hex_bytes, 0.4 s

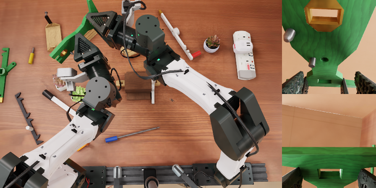R -139 575 390, -89 2 45, 9 99 14, 60. L -164 579 332, -43 -9 90, -9 -99 -14, 55. Camera 880, -1 95 30, 100 1 0

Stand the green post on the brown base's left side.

800800800800800800CD18008058847FD7F77F666C
